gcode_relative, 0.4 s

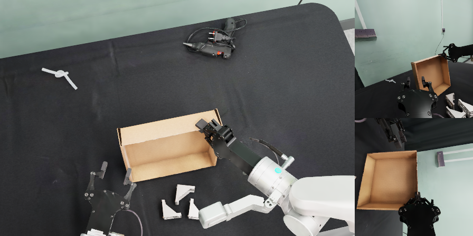R 459 -68 201, 81 57 -14, 17 -1 98, 1. L 414 115 156, 89 -44 10, -43 -89 -14, 41. Camera 173 42 976, 37 -8 -92, -21 -98 0

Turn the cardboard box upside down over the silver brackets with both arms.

T1 G91 G1 X0.0 Y0.0 Z0.0 A0.0 B0.0 C0.0 S0.0
T2 G91 G1 X2.8 Y11.9 Z7.7 A4.4 B7.7 C-12.6 S50.3
